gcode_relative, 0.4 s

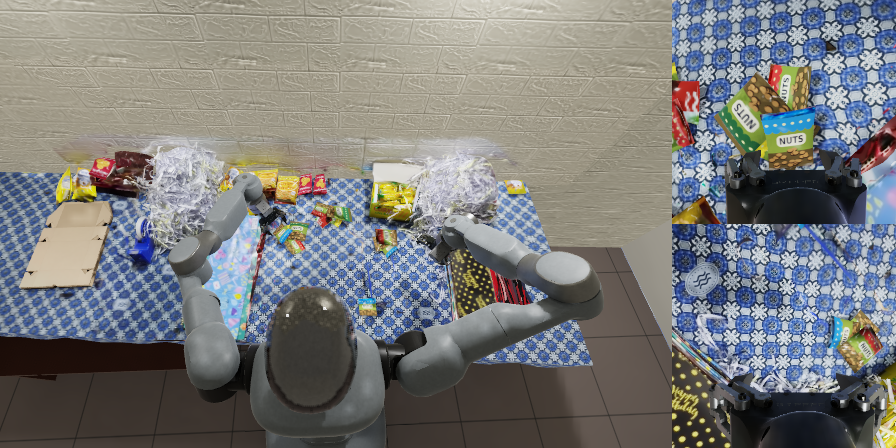R 420 -404 159, 21 6 -98, 70 69 19, 102. L 605 175 44, -6 -27 -96, -64 75 -17, 75. Camera -90 -27 1339, 48 -3 -88, -4 -100 1

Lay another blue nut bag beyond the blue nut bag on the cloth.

T1 G91 G1 X0.0 Y0.0 Z0.0 A0.0 B0.0 C0.0 S101.8
T2 G91 G1 X-0.7 Y-3.7 Z-15.2 A-0.2 B-0.1 C0.1 S66.3
